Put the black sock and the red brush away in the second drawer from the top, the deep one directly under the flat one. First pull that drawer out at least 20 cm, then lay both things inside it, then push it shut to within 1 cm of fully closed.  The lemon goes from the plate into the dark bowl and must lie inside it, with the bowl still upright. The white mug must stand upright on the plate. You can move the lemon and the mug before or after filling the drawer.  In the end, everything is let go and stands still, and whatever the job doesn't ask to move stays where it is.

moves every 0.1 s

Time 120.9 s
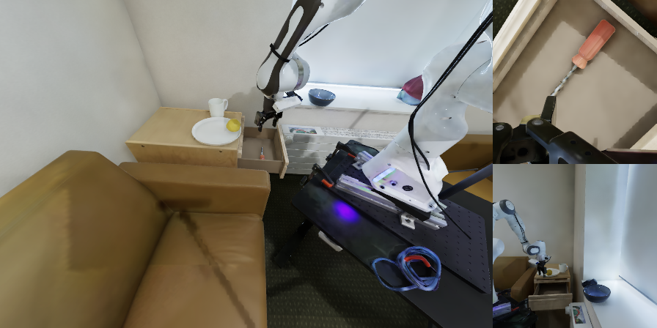C546 R531603416500600501419501442090e579455350

R480439502498474500500
R475449505499476499500
R468460510499477499500
R461467516500478498500
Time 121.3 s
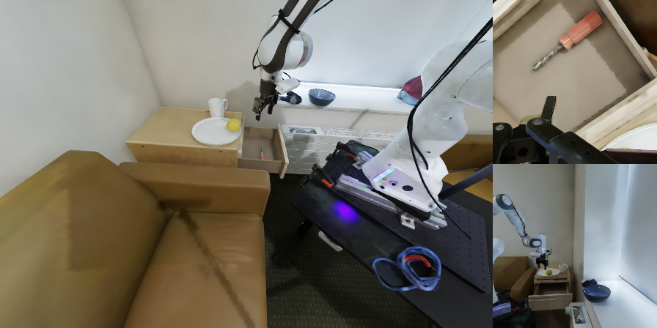C546 R524588416498600499435498424090e587449350

R457476520501478498500
R454482524502479497500
R452491526502479497500
R451497528502479496500
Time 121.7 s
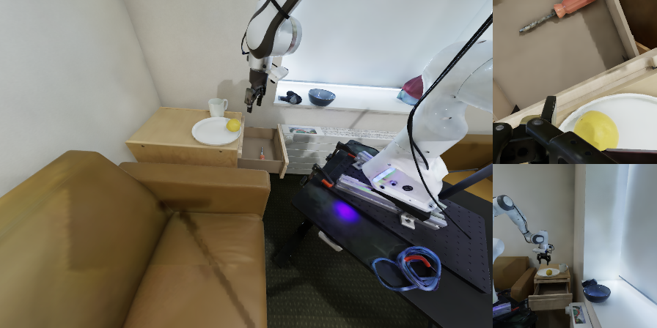C546 R512581419496600498452497412090e585451351

R452502527503479496500
R456504526503481496500
R462505523503484496500
R468505520502487496500
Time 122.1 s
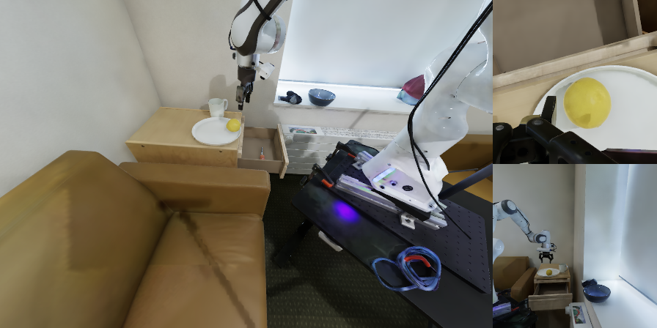C546 R500581424497600499468498405090e578457354

R473504517502489496500e481522514
R477503515502491496500e485519513
R481502513501492497500
R485502511501493497500
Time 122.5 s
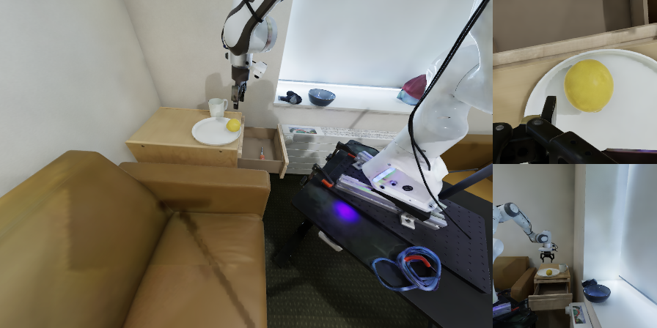C546 R495581426497600499475498403090e575461357

R487502510501494497500
R487503510502494497500
R487503509502494497500
R487503509502495496500
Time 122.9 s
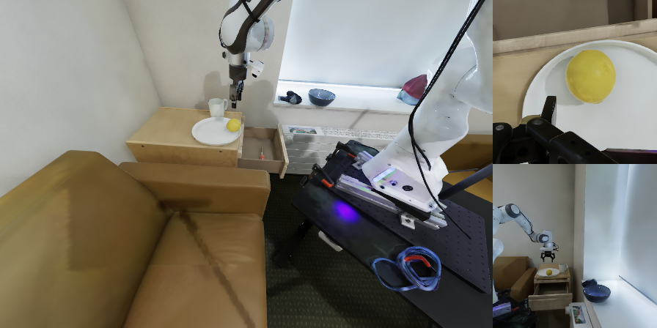C546 R492581428497600499480498402090e574462358

R490504507501496496500
R492504507501497497500
R495504506501498497500
R496503506501498497500
